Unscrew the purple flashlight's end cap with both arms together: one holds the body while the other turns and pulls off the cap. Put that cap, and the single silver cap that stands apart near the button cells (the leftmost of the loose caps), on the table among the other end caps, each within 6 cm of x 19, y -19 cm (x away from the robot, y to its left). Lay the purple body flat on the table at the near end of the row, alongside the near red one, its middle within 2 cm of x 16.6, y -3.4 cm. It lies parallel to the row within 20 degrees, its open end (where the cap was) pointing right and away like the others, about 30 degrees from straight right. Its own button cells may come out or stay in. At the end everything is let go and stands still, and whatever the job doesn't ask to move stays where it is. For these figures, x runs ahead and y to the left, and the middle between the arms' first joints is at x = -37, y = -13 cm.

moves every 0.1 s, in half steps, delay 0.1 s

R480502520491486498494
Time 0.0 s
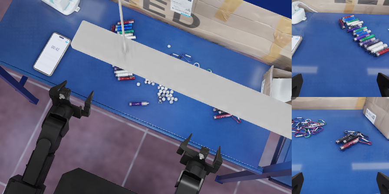C576 R553830295539538584591499458099e513826181 L446829342536537586593498462099e390826235

R459502542482474497494
R454490558483468492489
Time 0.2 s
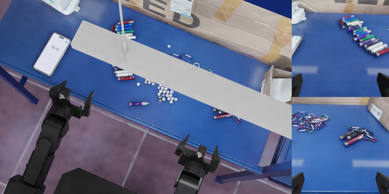C576 R549832296534544583593497464095e515825182 L446829342536537586593498462099e390826235

R459484565485468494492
R459494559484468495489
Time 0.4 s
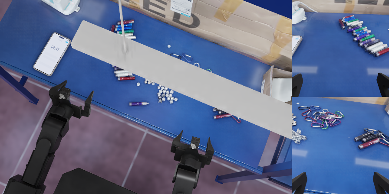C576 R544831302524549584597493476088e519825186 L446829342536537586593498462099e390826235

R458500556482468494493
R458502556481470496489
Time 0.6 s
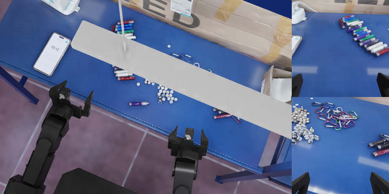C576 R539831307515554583599491488080e524824192 L446829342536537586593498462099e390826235

R459498559481470496493
R459498559482468494489
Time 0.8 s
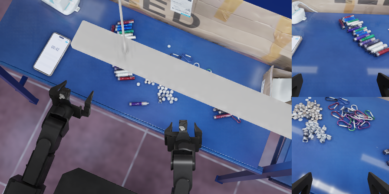C576 R534832311506561579599489500073e528823198 L446829342536537586593498462099e390826235

R460498557482468494493
R462502554479470494489
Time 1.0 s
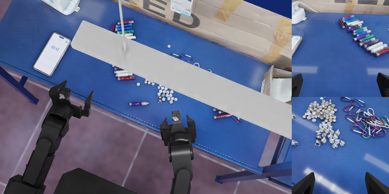C576 R528832316498566575598488514066e531822205 L446829342536537586593498462099e390826235

R461502556479470494493
R459502559481470496489
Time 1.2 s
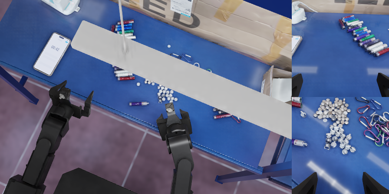C576 R524832321491572569596488526059e535819213 L446829342536537586593498462099e390826235

R457502561481470496493
R450502560480470497489
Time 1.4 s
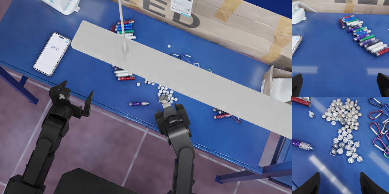C576 R520833325485577562592488537052e537816221 L446829342536537586593498462099e390826235

R446500559480468497493
R449502559480470497489
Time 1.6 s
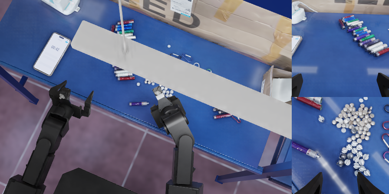C576 R515833330479582554587490549045e538812230 L446829342536537586593498462099e390826235

R453504557477470498493
R470504537486484499500
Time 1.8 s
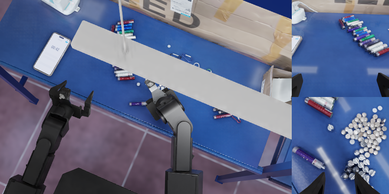C576 R510833335474586545580493559038e538807239 L446829342536537586593498462099e390826235

R477506535488488499493
R471514528485480496493
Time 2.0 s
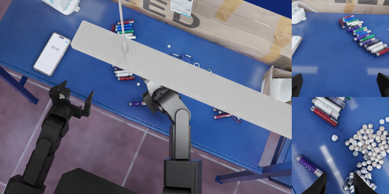C576 R507833339472588539577496564034e538803246 L446829342536537586593498462099e390826235

R471508536484482498500
R477490530493490500500
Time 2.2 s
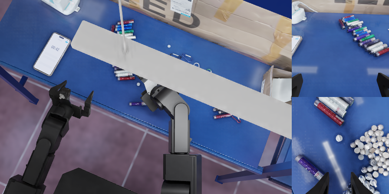C576 R505836340471590532572499570029e537800250 L446829342536537586593498462099e390826235

R486500522e503470530
R486512515e503478520
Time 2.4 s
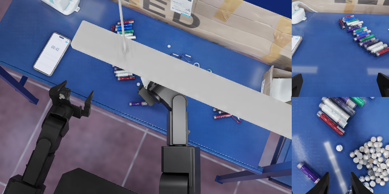C576 R502834343469590530570500572029e536796255 L446829342536537586593498462099e390826235

R492512514
R496500519
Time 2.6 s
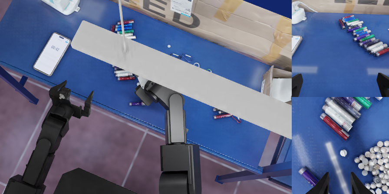C576 R500837344469591529569501572029e536795256 L446829342536537586593498462099e390826235

R493498520
R486498519
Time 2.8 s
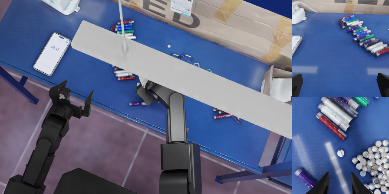C576 R500838345469591529570501572029e536794257 L446829342536537586593498462099e390826235

R487498518501498498500
R490498517
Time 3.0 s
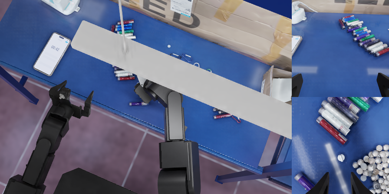C576 R499838346469590529570501572029e535794258 L446829342536537586593498462099e390826235

R496496515
R497494510
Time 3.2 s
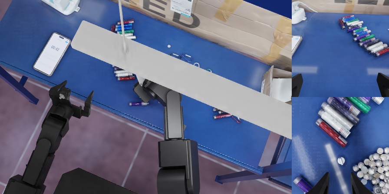C576 R498839346469591529570501572029e535793259 L446829342536537586593498462099e390826235

R498492509
R498492509e504486511
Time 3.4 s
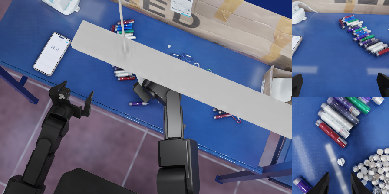C576 R498839347469591529570501572029e534793259 L446829342536537586593498462099e390826235

R498492509
R504490508
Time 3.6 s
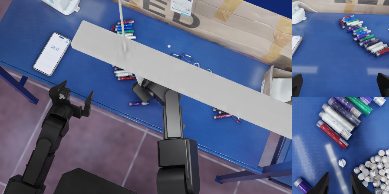C576 R497839347469591529569501572029e534792259 L446829342536537586593498462099e390826235

R507492508
R503498502
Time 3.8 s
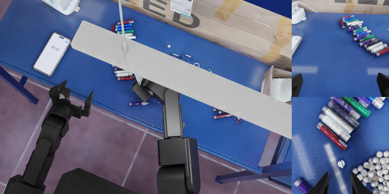C576 R497838347469591529569500572029e535792260 L446829342536537586593498462099e390826235

hold
hold
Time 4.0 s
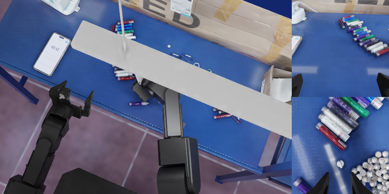C576 R498838348469591529569500572029e535791260 L446829342536537586593498462099e390826235

R495508504
R490518507
R494526505
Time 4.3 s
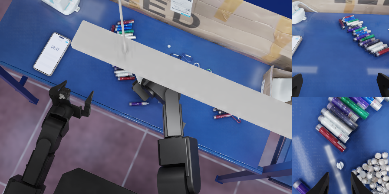C576 R498839348469590530569500572029e535791260 L446829342536537586593498462099e390826235

R489524504
R489514502
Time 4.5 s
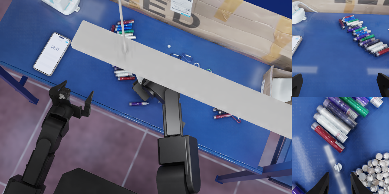C576 R498841349469590530570500572029e534791261 L446829342536537586593498462099e390826235

R493510502
R496512502
